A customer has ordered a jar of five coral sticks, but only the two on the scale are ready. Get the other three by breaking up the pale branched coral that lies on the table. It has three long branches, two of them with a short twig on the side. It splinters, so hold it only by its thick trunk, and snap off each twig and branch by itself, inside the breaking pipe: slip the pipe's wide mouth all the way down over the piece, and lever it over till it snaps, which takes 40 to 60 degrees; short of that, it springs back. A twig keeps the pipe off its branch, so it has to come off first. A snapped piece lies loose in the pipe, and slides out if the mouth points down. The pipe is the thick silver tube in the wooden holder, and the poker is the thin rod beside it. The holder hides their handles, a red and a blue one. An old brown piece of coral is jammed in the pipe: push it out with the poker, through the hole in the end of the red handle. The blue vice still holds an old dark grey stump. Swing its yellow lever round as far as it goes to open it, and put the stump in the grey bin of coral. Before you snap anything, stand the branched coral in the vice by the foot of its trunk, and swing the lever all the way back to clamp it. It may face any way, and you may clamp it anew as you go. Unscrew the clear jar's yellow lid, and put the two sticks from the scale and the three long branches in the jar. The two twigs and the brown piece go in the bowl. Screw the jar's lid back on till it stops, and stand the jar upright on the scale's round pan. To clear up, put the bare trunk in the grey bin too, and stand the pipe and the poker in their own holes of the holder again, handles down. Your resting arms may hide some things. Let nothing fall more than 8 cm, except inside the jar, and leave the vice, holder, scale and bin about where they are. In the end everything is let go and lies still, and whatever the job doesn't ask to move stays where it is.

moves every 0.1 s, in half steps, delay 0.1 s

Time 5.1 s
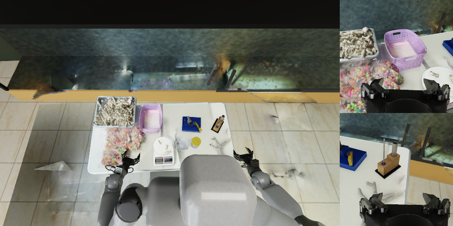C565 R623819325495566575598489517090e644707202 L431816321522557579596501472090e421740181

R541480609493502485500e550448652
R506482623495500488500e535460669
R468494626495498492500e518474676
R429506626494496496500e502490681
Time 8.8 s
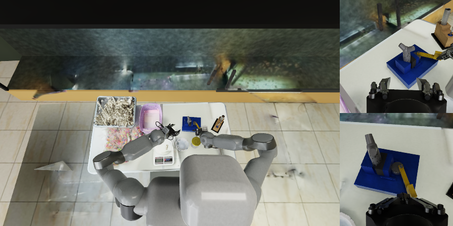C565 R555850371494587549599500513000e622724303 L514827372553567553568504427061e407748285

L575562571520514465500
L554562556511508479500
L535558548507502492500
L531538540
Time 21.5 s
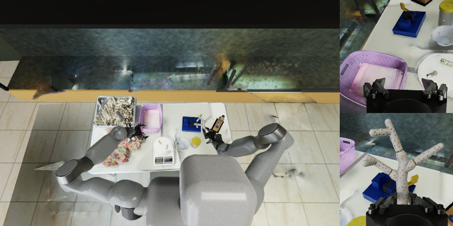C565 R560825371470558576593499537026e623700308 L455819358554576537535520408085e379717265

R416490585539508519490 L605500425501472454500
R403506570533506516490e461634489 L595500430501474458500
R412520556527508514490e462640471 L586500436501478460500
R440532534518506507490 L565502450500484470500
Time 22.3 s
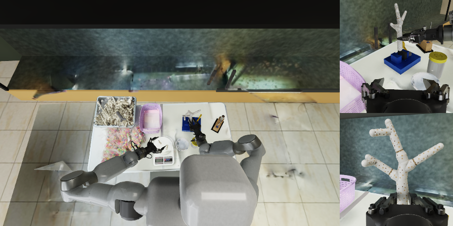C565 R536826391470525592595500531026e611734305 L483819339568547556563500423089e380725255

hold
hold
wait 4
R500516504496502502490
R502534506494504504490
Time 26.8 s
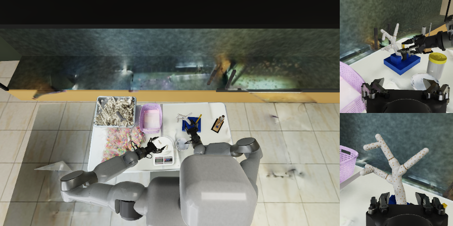C565 R534834385479539590592478531060e611738303 L483819340568547556563500423089e380725255

R550494557454494497490
R563490602454498497460
R559498606454498497463
R559516602454498497460
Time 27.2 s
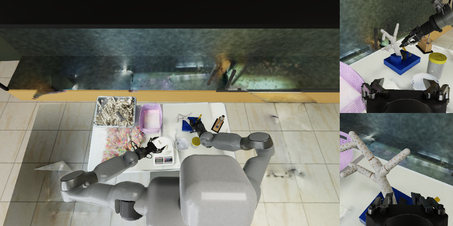C565 R543837393476568570590488542032e618724306 L483819340568547556563500423089e380725255

R553526602454496497477
R539536579468498496491
R526540558482500497500
R509552517490498497500
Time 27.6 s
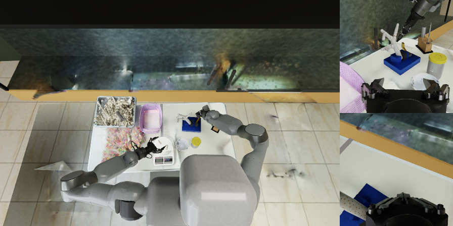C565 R553843409476585547589500546000e610719313 L483819340568547556563500423089e380725255

R508548501
R524532478
R544516469
R565508458
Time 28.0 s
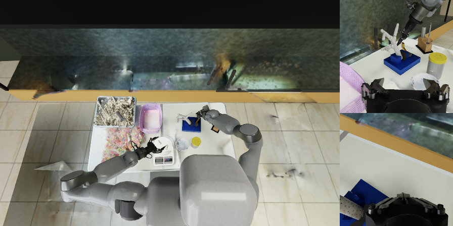C565 R556850409477586545589500546000e607723314 L483819340568547556563500423089e380725255

R572506449
R567508430
R559510420
R534510412
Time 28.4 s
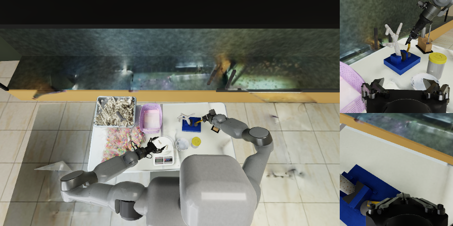C565 R566849400476586546589500546000e618720308 L483819340568547556563500423089e380725255

R518510407
R494510405
R478510408
R469510428
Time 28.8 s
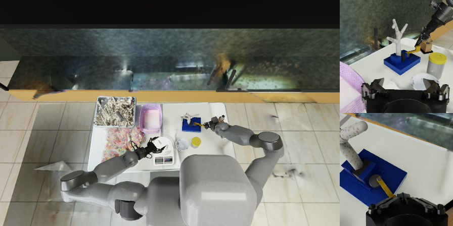C565 R568849385478586546589499545000e626717302 L483819340568547556563500423089e380725255

R466510442
R463512447494498502500
R461514451494498502500
R472512466
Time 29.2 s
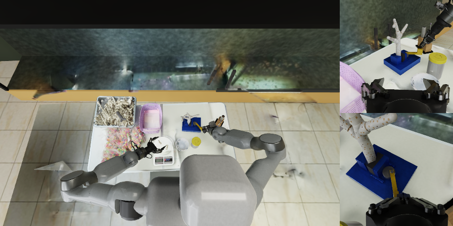C565 R564849377478586546589498545000e628717300 L483819340568547556563500423089e380725255

R480510477
R487508483
R489508483
R489508483
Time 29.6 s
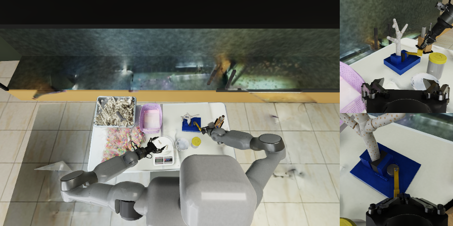C565 R562850376478586546589499545000e628718300 L483819340568547556563500423089e380725255

R489508483
R489508483
R491508487
R495506490
R495506490
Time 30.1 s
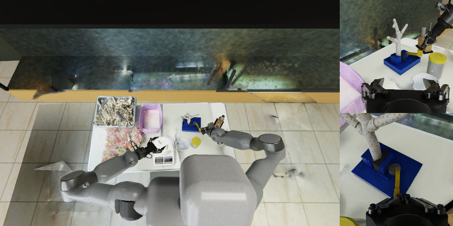C565 R561850375478586545589499545000e628717300 L483819340568547556563500423089e380725256

R495506490
R495506490
R495506490
R495506490
R495506490
R495506490
R495506490
R495506490
R512492497 L516506501500504502500
R532478504 L532514502500506502500
R525438486488506495517 L558522504500510502500
R516402473479516489517 L572532503500514504500
R489392457473524490540 L582536503500518504500
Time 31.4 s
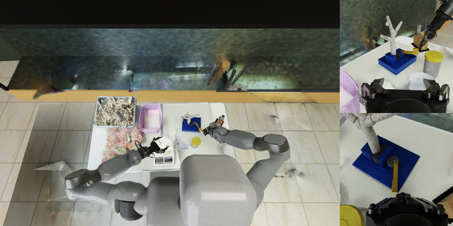C565 R565845369482591537590501543008e631713298 L491822340570548552559501419089e383731259

R488408443471532488540 L584540506500520504500
R472442432468536492540 L584544508500520504500
R454466433470538494540e463482542 L584546508500520504500e556564534
R439488446474536494535e446492557 L582546505498520504500e560562532
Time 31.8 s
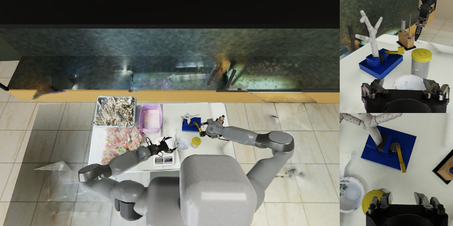C565 R561831353495599515598502518061e630707301 L508831340576550541546502411089e392742267

R431500457478532495522 L582546507498520504500
R443506478486522495508 L578544509498520504500
R456508491490514497500 L577544511498520504500
R480504503496508498500 L564540508498518504500
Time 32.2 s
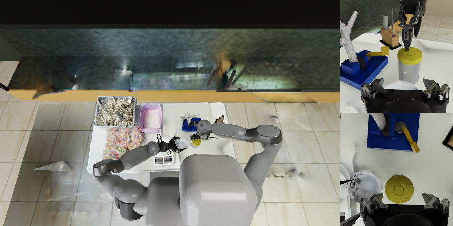C565 R549832343499600500600501498089e620709309 L526839340580553528532501405089e405753275

R497500512e500520496 L554532508498516504500
R505496512e509520489 L536524508500510502500
R507498511 L528514506500508502500e531516512
R509498511 L512510501
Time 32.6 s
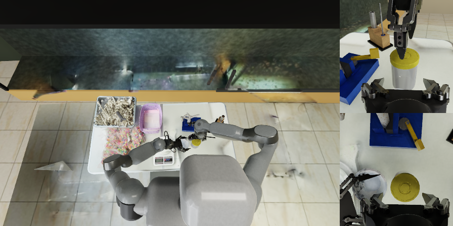C565 R546832342499600499600500497089e618712310 L536845341582554519523500403089e415757282

R509498513 L506502504
R509496513
R511496513
R509496513
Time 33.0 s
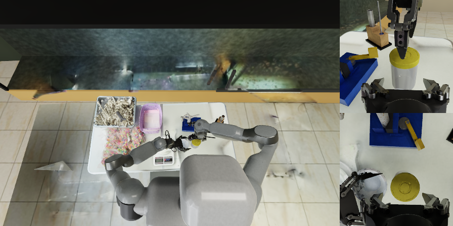C565 R547832342499600499600500497089e619712310 L536846342582555518521500402089e417758282

R509496513
R509496513
R509496513
R509496513
R507498511
R505498508
R502498506
R502498504
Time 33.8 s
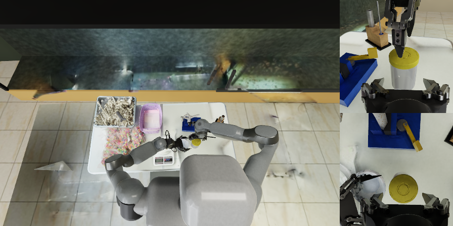C565 R547832343500600499600500496089e619712310 L537846342582555518521500402089e418758282

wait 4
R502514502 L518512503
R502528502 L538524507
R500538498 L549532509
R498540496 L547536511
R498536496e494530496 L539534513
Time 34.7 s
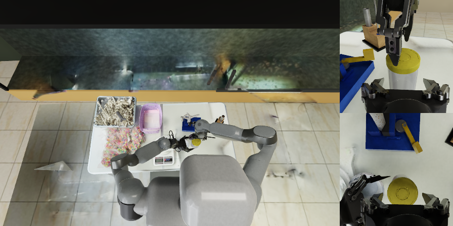C565 R548837345500600500600500495089e618714310 L545850343582555518521500402089e424761284

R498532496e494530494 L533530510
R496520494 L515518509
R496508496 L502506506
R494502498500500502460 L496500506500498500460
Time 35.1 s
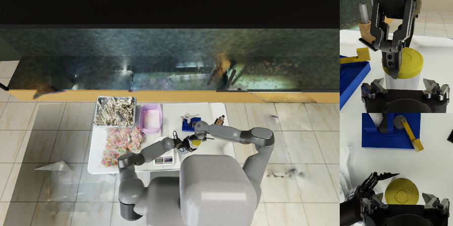C565 R549842344501600500600499495089e617718309 L551855344582555517521500402089e432764286

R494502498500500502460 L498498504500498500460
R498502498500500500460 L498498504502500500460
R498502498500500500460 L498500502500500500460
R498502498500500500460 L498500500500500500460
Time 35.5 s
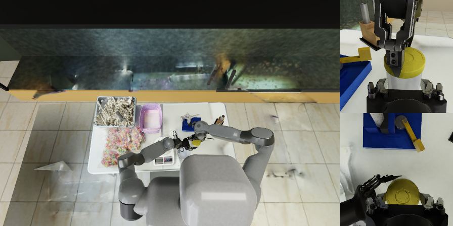C565 R548842344500600500600500495073e617718309 L551855344582555518522500402070e432764286

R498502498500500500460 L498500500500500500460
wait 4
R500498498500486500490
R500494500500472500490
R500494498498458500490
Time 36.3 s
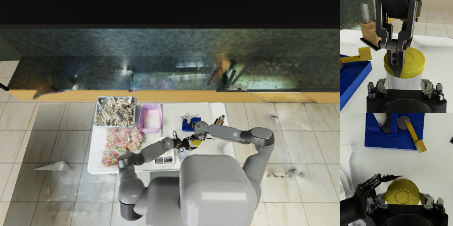C565 R548842344500600500600500502073e617718309 L550855344582555518522500402070e432764286

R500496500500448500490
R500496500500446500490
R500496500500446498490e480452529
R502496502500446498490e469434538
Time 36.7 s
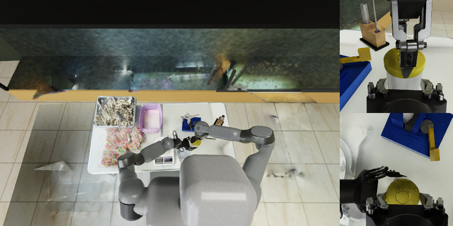C565 R548842344499600500593501537073e616714311 L550855344582555518521500402070e432764286

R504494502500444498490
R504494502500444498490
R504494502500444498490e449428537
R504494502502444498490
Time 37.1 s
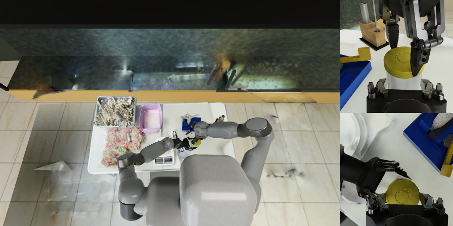C565 R547842343499600500575501566072e610703317 L550855344582555518521500402070e432764286

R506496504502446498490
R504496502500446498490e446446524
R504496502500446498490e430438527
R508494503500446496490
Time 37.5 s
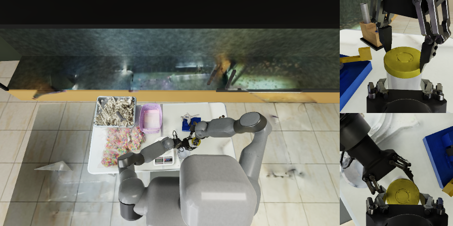C565 R547842343498600500538501592072e600692322 L550855344582555518522500402070e432764286

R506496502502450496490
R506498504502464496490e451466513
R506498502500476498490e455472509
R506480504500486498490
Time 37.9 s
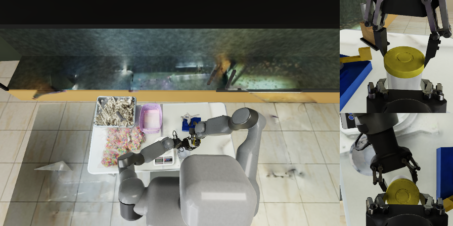C565 R547841343499600500510500599072e591686325 L550855344582555518522500402070e432764286

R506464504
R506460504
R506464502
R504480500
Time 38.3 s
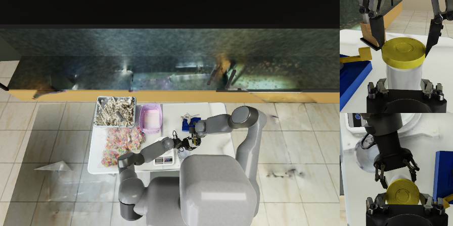C565 R547836343499600500504500600072e589679325 L550855344582555518522500402070e432764286

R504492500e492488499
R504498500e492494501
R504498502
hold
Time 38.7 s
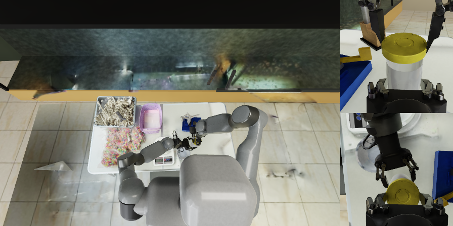C565 R547834343499600500504500600072e589677325 L550855344582555518522500402070e432764286

R504498500
R504498500
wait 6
R515484485499498510490 L500500500500500500519
R528466468499496520490 L500500500500500500519
R573476459500500528490 L500500500500500500517
